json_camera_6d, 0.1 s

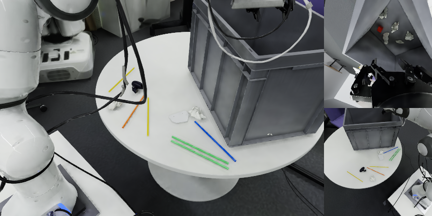R 356 -290 757, 48 42 77, -78 -21 60, 75. Camera 773, -1 -73 -68
{"arm": {"position": [0.356, -0.290, 0.757], "rotation": [-0.413, 0.882, -0.229, -0.776, -0.209, 0.595], "gripper": 0.075}}

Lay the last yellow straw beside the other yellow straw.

{"arm": {"position": [0.320, -0.297, 0.747], "rotation": [-0.414, 0.881, -0.230, -0.776, -0.210, 0.594], "gripper": 0.087}}
